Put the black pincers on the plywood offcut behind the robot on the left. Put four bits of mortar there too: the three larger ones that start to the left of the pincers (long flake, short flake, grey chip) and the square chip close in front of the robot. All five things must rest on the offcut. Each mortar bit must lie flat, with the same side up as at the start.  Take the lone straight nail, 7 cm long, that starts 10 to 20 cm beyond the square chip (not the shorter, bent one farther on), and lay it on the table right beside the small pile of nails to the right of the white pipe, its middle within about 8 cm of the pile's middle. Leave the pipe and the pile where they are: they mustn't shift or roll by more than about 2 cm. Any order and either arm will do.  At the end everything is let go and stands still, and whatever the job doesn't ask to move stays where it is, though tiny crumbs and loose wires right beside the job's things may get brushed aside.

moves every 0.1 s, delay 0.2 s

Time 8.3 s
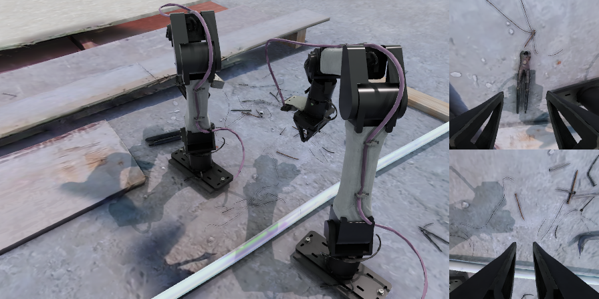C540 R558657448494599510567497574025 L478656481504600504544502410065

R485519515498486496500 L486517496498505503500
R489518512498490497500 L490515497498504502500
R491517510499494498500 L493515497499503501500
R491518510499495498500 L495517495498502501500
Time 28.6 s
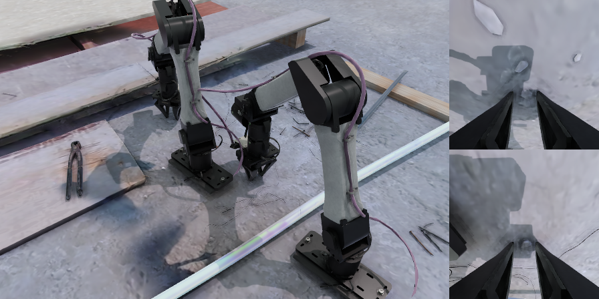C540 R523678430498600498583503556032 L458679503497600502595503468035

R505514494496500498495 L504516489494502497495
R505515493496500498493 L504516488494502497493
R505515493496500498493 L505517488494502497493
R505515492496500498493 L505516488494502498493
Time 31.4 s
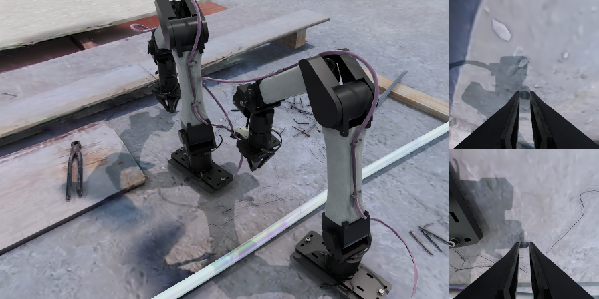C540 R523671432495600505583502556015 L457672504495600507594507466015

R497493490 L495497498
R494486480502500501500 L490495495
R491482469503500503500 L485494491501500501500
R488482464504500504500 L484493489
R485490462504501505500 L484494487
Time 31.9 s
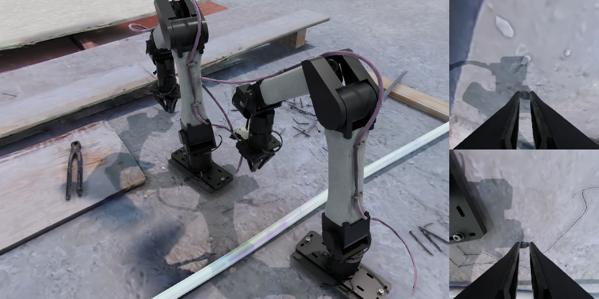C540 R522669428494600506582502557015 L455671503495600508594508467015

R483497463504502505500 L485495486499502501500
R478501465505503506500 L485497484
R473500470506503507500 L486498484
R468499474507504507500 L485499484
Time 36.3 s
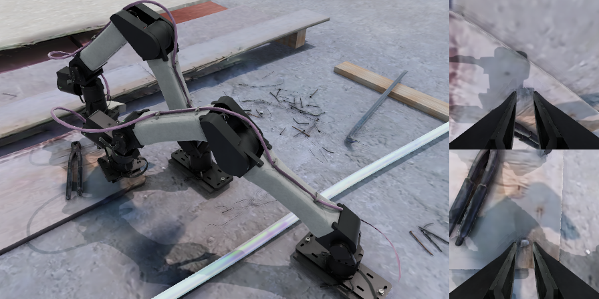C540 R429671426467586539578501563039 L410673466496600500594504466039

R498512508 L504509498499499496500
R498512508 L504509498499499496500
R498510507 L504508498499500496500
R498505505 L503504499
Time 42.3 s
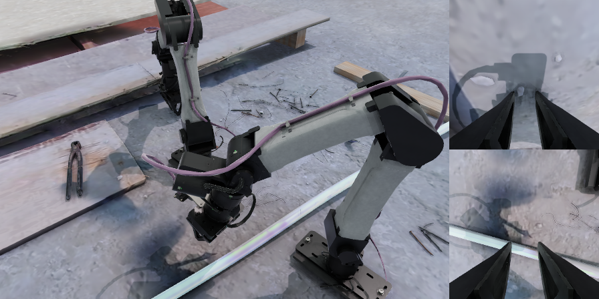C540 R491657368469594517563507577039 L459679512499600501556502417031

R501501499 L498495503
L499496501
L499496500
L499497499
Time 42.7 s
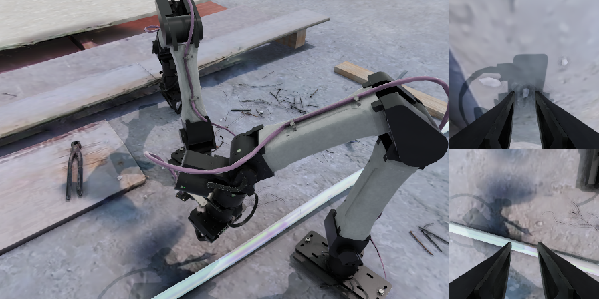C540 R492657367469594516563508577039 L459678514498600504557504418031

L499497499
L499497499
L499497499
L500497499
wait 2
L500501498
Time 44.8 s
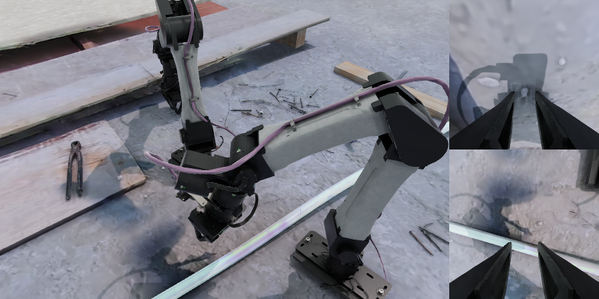C540 R492657367469594516563508577039 L459679513498600502556503417031

L502516494495501498495
L502517495495501498493
L502517494495501498493
L502517494495501498493
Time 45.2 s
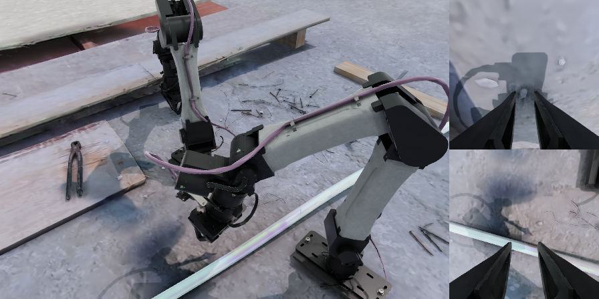C540 R492657367469594516563508577039 L459679513498600501556502417026

L502516494495501498493
L502514495496501498493
L502513495496501498493
L502510495497501499494
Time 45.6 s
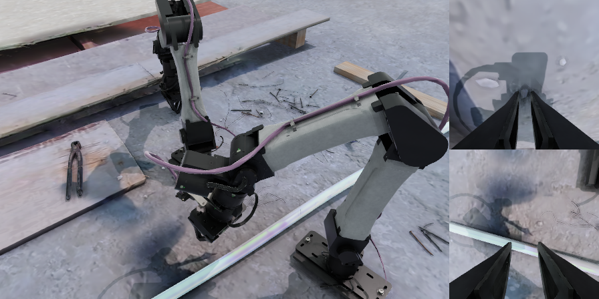C540 R492657367469594516563508577039 L459679513498600501556502417014

L502509496498501499495
L501506497499501499495
L501503498500501499495
L500494501503501500495
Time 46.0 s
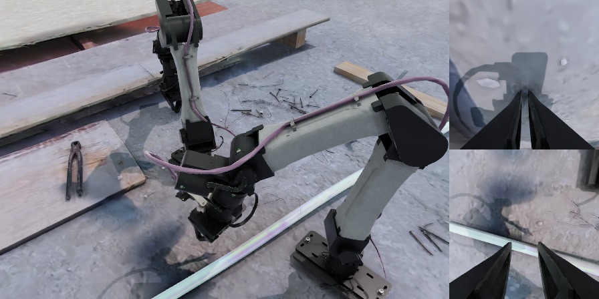C540 R492657367469594516563508577039 L459679513498600501556502417009

L499485504505501501506
L499479505506501502500
L499473506507501502500
L499478504506501501500
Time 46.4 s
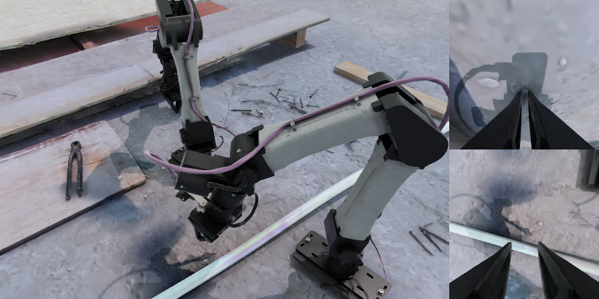C540 R492657367469594516563508577039 L459677514497600503556504417009

L499486503504501501500
L500492502
L500494502
L500494502
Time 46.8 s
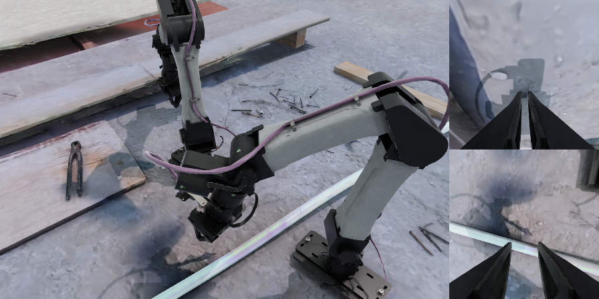C540 R492657367469594516563508577039 L458673514496600506556507418009

L500494502
L500494502
L500495502
L500498501
hold
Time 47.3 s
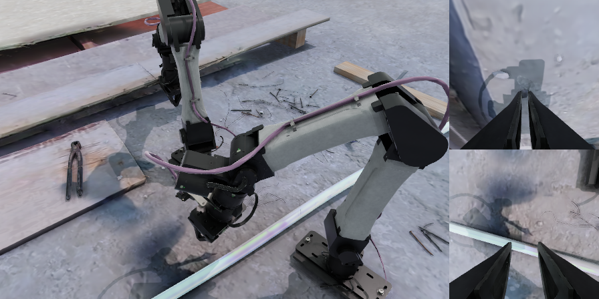C540 R492657367469594516563508577039 L458672515495600508555509417009

hold
hold
L494496491
L487492482501499500500
L481490473501494500500
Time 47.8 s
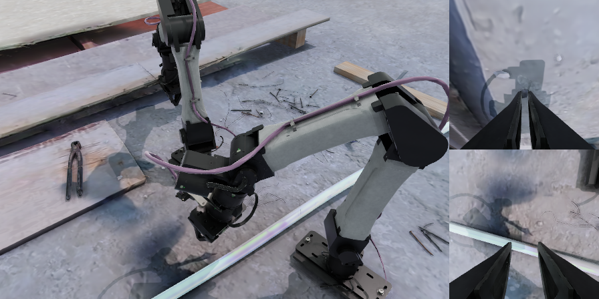C540 R492657367469594516563508577039 L458672515495600508555509417009

L477490467501490500500
L477495465500486500500
L478498464500484499500
L478501464500483499500
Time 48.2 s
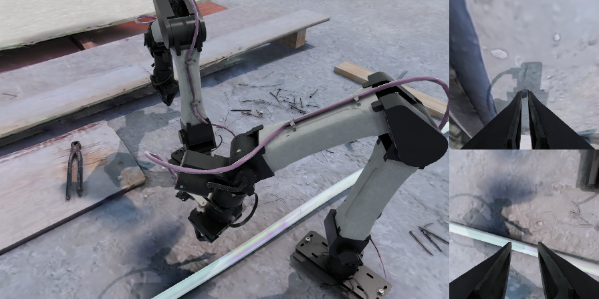C540 R492657367469594516563508577039 L451668506493599510562512422009

L477502465500481499500
L478503466500480499500
L477503467500480499500
L477503466500480499500
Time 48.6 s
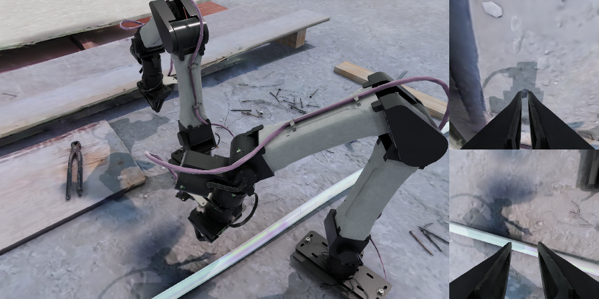C540 R492657367469594516563508577039 L443667494492599509575512435009

L477503466500480499500
L478503466500480499500
L478503466500480499500
L479503466500480499500
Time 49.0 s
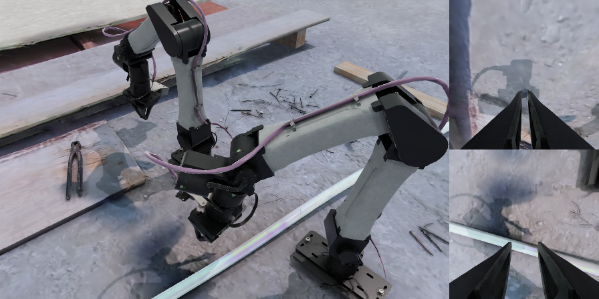C540 R492657367469594516563508577040 L436667484490599507586512451009

L479503466500479498500
L480503465500480498500
L480503465500480498500
L480503466500480498500
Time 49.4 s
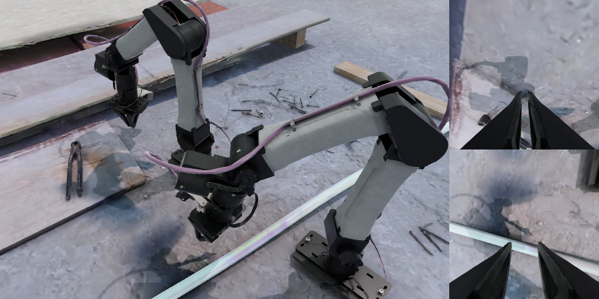C540 R492657367469594516563508577040 L429667474489599505594512467009

L480504467500481497500
L486504479500486497500
L486506482499490497500
L488507484499493497500
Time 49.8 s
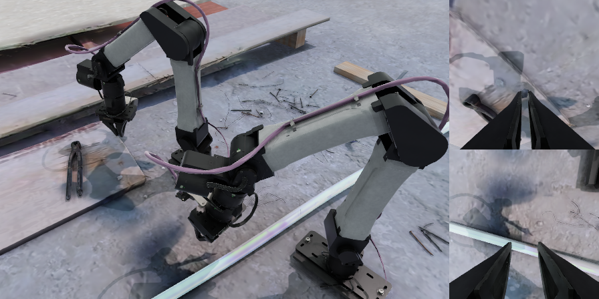C540 R492657367469594516563508577040 L423667463489599503598511486009

L487508483499494497500
L489507485499495497500
L493509490499498496500
L496511493499499496500
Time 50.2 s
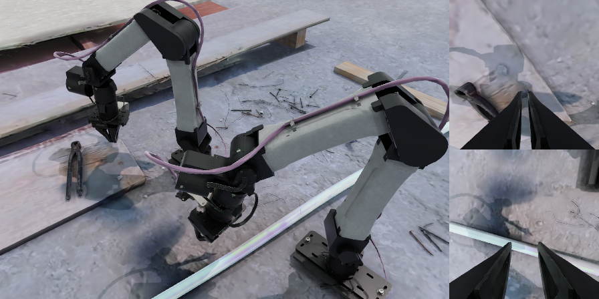C540 R492657367469594516563508577040 L419668457491600501599509495009

L497513494499500495500
L497512495499500495500
L498511497499500496500
L499510498499500496500
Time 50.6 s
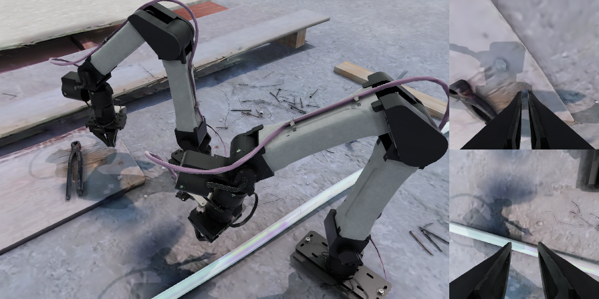C540 R492657367469594516563508577040 L419671455495600500600505495009

L500510498499499496500
L500511498499499495500
L500509498499499496531
L499507498500499497531
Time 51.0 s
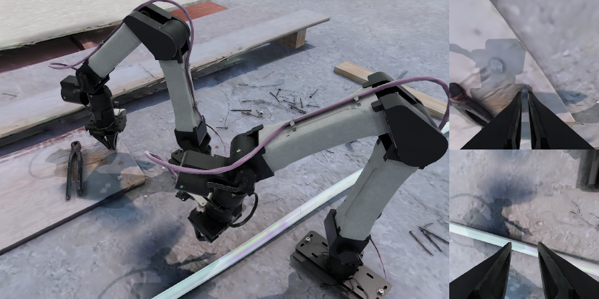C540 R492657367469594516563508577040 L419672455497600499600503494009

L499505498500499498518
L498504499
L499504499
L499505499
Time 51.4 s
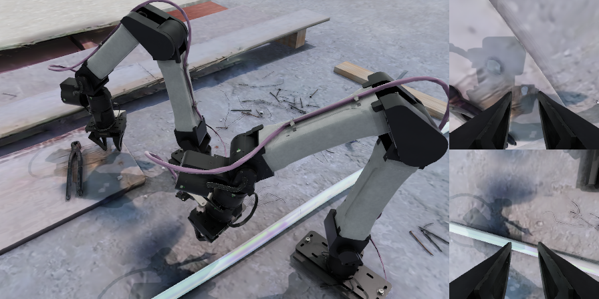C540 R492657367469594516563508577040 L419673454499600499600501494039

L499504499
L499503500
hold
hold
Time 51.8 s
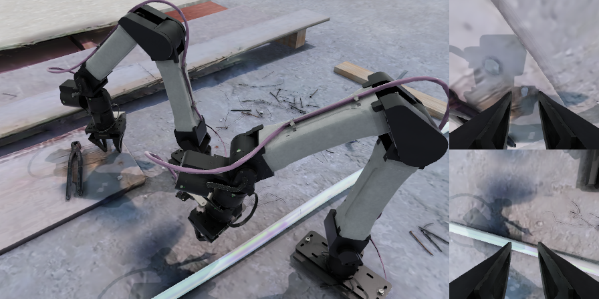C540 R492657367469594516563508577040 L419674454500600498600500495039

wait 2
L497492501501500504500
L494484502502500507500
L499480515505499508500
L504477526507499509500
L512482536512497507500
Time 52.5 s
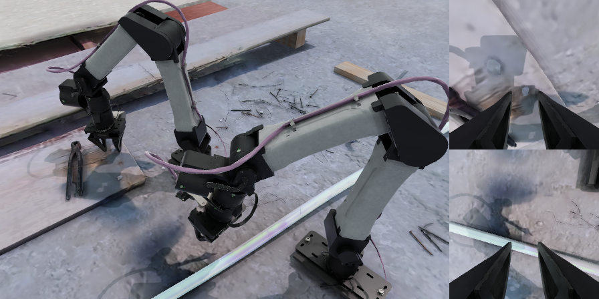C540 R492657367469594516563508577040 L418672454498600500600502495039

L519490542517495504500
L523496541521492501500
L522497543523491501500
L519495546525490502500
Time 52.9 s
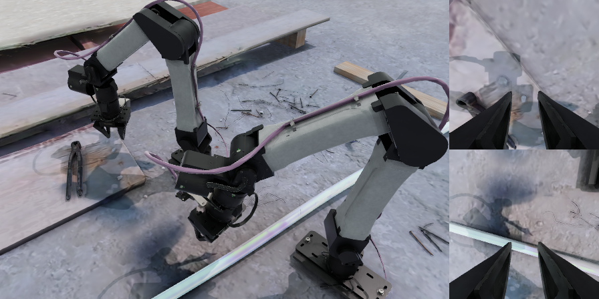C540 R492657367469594516563508577040 L423669466493599513600508497039

L518494548526491503500
L516493549527490503500
L515492549528490504500
L514491549528490504496
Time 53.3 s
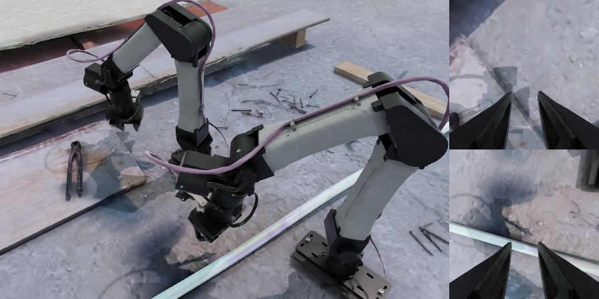C540 R492657367469594516563508577040 L430669476493595530600507504039

L513489550529490504500
L511487551529490505500
L510485551529490505500
L509483551530490506500
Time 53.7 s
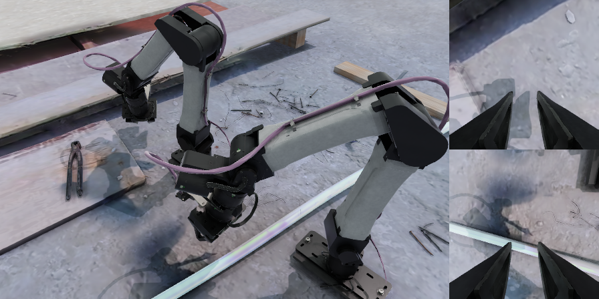C540 R492657367469594516563508577040 L439671491489584552599505513036

L507480551531489507500
L506478551531489507500
L505476551531488507500
L503476550528487507495
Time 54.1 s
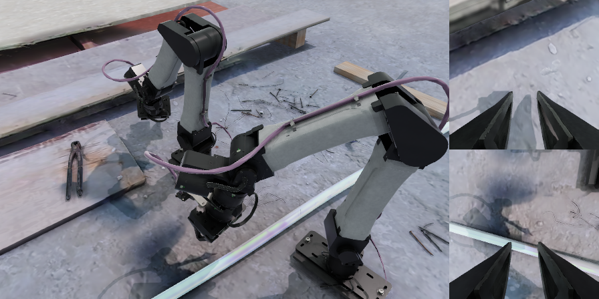C540 R492657367469594516563508577040 L446672502486573567598502518036

L502474549526487507495
L501474548521488506500
L501477543516489505500
L496477533513490504500
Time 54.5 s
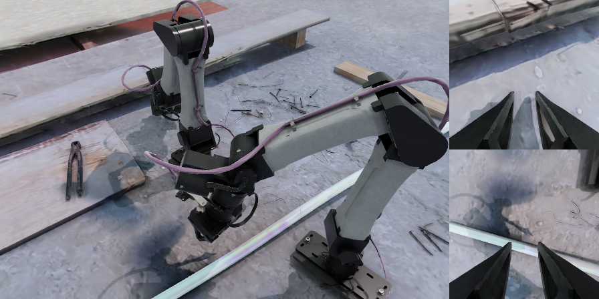C540 R492657367469594516563508577040 L454673518482560578597500522032

L493482528511491504500
L494489522508492503500
L497496519506493502500
L499495517506494502500
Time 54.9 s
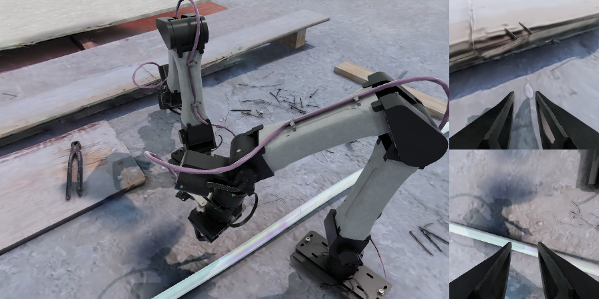C540 R492657367469594516563508577040 L456672526480556580597499525032

L496491514507494503500
L494490511507495503500
L494490508506495503500
L494492507506496503500
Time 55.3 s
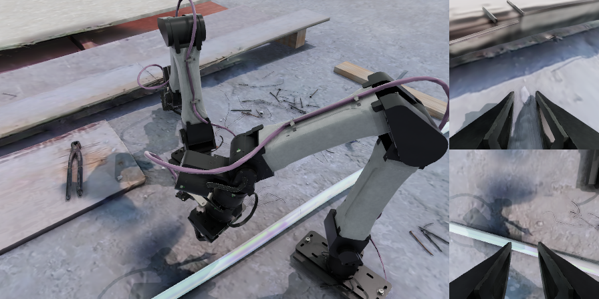C540 R492657367469594516563508577040 L458676529478557579596499527032

L495494507505496502500
L496495507505496502500
L496492507505496502500
L496493505504497502500
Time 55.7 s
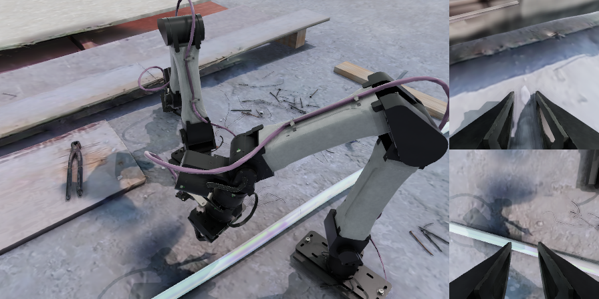C540 R492657367469594516563508577040 L457678529478557579596499528032

L496493503504497502500
L496493503504497502500
L496493503504497502500
L496493503504497502500
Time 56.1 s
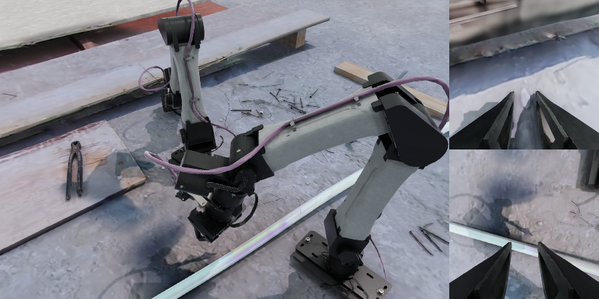C540 R492657367469594516563508577040 L457678530478557579596499528032

L497493502503497502500
L498493502503498502500
L499494501502498501500
L499496500
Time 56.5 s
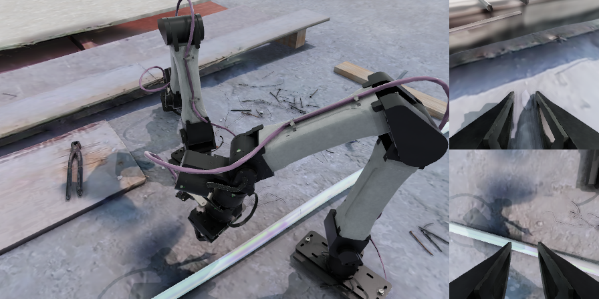C540 R492657367469594516563508577040 L457677530476556579596500530032

L499497500
L500498499
hold
hold
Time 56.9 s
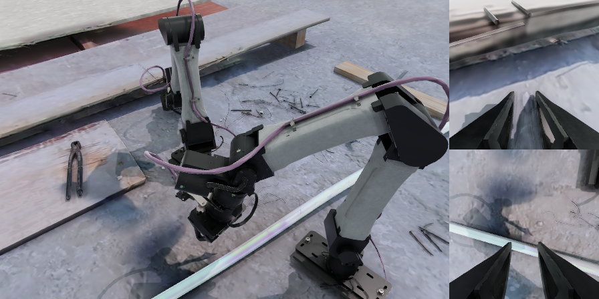C540 R492657367469594516563508577040 L456676531474555580595500531032

L500498500
L500498501
hold
hold
hold
